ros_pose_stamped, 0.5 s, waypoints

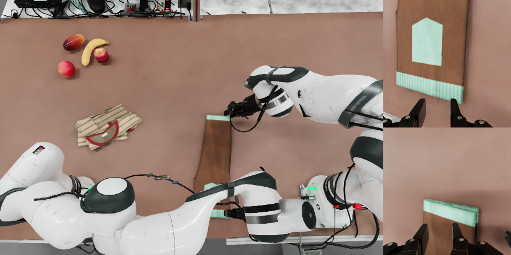R 339 -136 71, 2 62 -79, -3 -79 -62, 34. L -89 -113 76, 2 45 -89, -1 -89 -45, 33. Camera -94 19 1036, 36 2 -93, 0 -100 -2
right_pose: {position: {x: 0.3386, y: -0.1358, z: 0.0706}, orientation: {x: -0.945, y: 0.020, z: -0.006, w: 0.326}}
right_gripper: {position: 0.0338}
left_pose: {position: {x: -0.0893, y: -0.1135, z: 0.0756}, orientation: {x: -0.972, y: 0.005, z: -0.008, w: 0.234}}
left_gripper: {position: 0.0334}

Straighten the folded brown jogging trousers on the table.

right_pose: {position: {x: 0.3410, y: -0.1656, z: 0.1192}, orientation: {x: -0.953, y: -0.032, z: -0.017, w: 0.301}}
right_gripper: {position: 0.0397}
left_pose: {position: {x: -0.0984, y: -0.1344, z: 0.1235}, orientation: {x: -0.983, y: -0.038, z: -0.010, w: 0.180}}
left_gripper: {position: 0.0400}
